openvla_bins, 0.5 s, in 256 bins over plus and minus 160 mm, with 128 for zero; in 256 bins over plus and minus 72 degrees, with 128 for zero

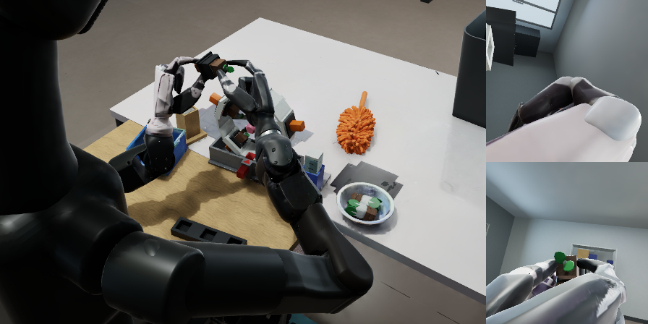R -36 -180 926, -77 -63 -10, 49 -69 54, 22, tips -14 91 166, -12 130 173, -20 99 121, -39 101 117, -57 106 111. L -82 -191 974, 88 -46 -10, -45 -73 -51, 18, tips 8 103 163, 7 145 175, 24 114 117, 31 107 108, 55 106 110. Camera 834, -2 -76 -65

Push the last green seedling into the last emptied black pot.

132 129 122 128 128 128 0 128 128 128 128 128 128 128 128 128 128 128 128 128 128 128 128 127 129 128 128 128 0 128 128 128 128 128 128 128 128 128 128 128 128 128 128 128
